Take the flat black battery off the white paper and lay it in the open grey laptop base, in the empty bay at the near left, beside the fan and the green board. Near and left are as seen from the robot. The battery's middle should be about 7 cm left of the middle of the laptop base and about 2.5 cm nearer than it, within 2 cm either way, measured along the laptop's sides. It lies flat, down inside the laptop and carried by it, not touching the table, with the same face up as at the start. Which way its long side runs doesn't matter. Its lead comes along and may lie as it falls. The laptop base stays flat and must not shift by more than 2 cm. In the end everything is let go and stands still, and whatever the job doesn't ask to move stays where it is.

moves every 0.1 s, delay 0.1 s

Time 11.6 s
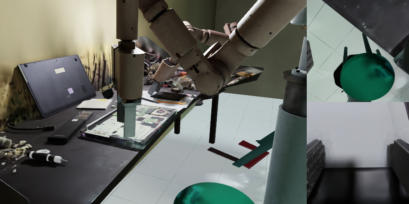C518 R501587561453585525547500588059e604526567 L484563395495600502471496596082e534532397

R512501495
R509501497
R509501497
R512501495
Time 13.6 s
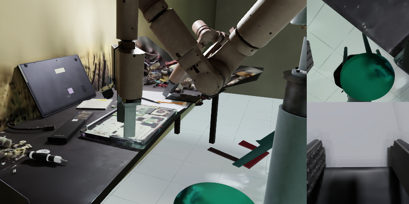C518 R518587553453584525547500588059e614532571 L484563395495600502471496596082e534532397

R503487499
R505484496506495501500
R509484493512491503500
R513486490515489504500
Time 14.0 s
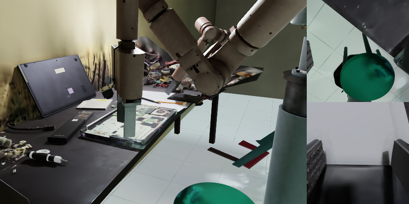C518 R521583552451583527543496590059e614532572 L484563395495600502471496596082e534532397

R514486490515489504500
R513486490515489504500
R513486490515489503500e497491507
R513486489515489503500e494488508
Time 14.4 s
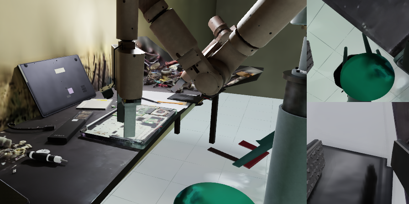C518 R527577548442573536530478593059e615532574 L484563395495600502471496596082e534532397

R512484490515489504500
R512485490514489504500
R513485489515489504500
R507491493509494502500e485480505
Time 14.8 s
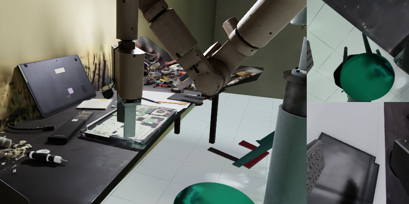C518 R533571545432561540517460590059e614528576 L484563395495600502471496596082e534532397

R500495498504497501500
hold
hold
hold
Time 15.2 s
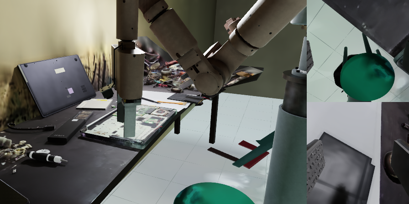C518 R534570543430558541514455588059e610524577 L484563395495600502471496596082e534532397

hold
R504501496505497501481
R508501493510493502481
R510502490512491503491e490491497
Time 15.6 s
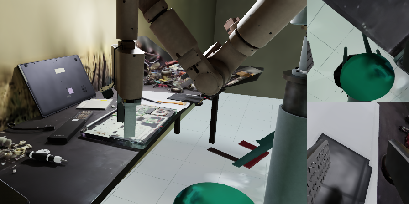C518 R535570543428555542513451586046e610524576 L484563395495600502471496596082e534532397

R509501490512491503500
R510502489512491503500
R510502489512491503500
R511503489513490503500e492498492
